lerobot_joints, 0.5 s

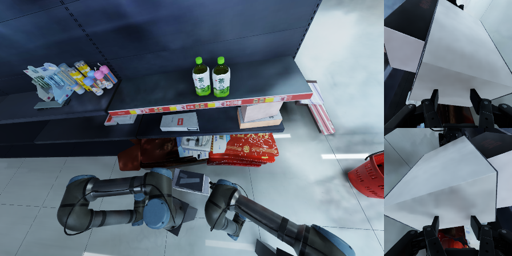R joints -10 -200 -93 99 81 -71, 260 183 306, 29 93 -23, 34 12 93, 61. L joints 28 -171 -120 -50 67 243, 173 482 306, 74 -61 -29, -43 -9 -90, 60. Camera 121 39 1493, 42 35 -84, 38 -90 -19
{"right_j1.pos": -9.9, "right_j2.pos": -200.1, "right_j3.pos": -93.0, "right_j4.pos": 98.8, "right_j5.pos": 81.4, "right_j6.pos": -71.4, "right_grip.pos": 70, "left_j1.pos": 28.0, "left_j2.pos": -171.5, "left_j3.pos": -119.9, "left_j4.pos": -50.3, "left_j5.pos": 67.0, "left_j6.pos": 243.0, "left_grip.pos": 69}

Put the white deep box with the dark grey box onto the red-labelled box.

{"right_j1.pos": -8.1, "right_j2.pos": -196.8, "right_j3.pos": -96.3, "right_j4.pos": 99.1, "right_j5.pos": 79.2, "right_j6.pos": -70.8, "right_grip.pos": 69, "left_j1.pos": 25.6, "left_j2.pos": -167.9, "left_j3.pos": -121.0, "left_j4.pos": -53.9, "left_j5.pos": 66.3, "left_j6.pos": 242.7, "left_grip.pos": 68}
